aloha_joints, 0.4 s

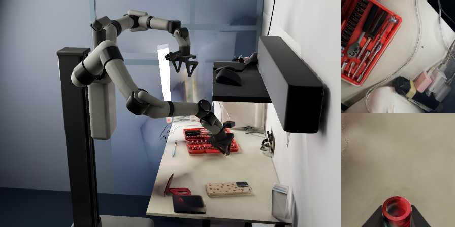R joints -41 28 -46 -81 9 48 -34, 570 -118 51, 33 26 -91, 84 -53 15, 18. L joints -84 75 -64 -122 5 -7 -89, 355 175 339, -3 1 -100, -70 71 2, 89. Camera 489 -1752 825, -10 93 -34, 99 10 0
[-1.463, 1.302, -1.110, -2.135, 0.082, -0.124, -1.557, 0.99, -0.711, 0.487, -0.803, -1.419, 0.164, 0.835, -0.599, 0.20]

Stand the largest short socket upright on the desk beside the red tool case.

[-1.463, 1.302, -1.110, -2.135, 0.082, -0.124, -1.557, 0.99, -0.531, 0.519, -0.632, -1.470, 0.273, 0.641, -0.444, 0.00]
